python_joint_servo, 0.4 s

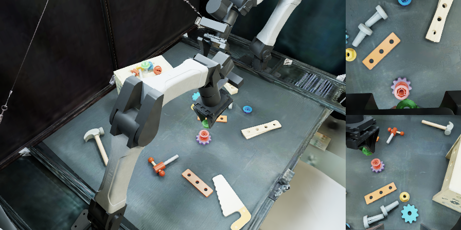R joints -14 66 54 -35 -20 -20, 85 -177 157, -4 72 -70, 100 5 -1, 58. L joints -17 119 105 -58 3 6, -33 27 103, -8 -32 -94, -98 19 2, 30. Camera -329 597 833, 41 -54 -74, -79 -61 0
right.servo_j([-0.244, 1.150, 0.934, -0.618, -0.350, -0.353])
right.gripper.move(0.058)
left.servo_j([-0.298, 2.070, 1.837, -1.006, 0.061, 0.112])
left.gripper.move(0.030)

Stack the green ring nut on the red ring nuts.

left.servo_j([-0.294, 2.071, 1.764, -0.935, 0.024, 0.059])
left.gripper.move(0.000)
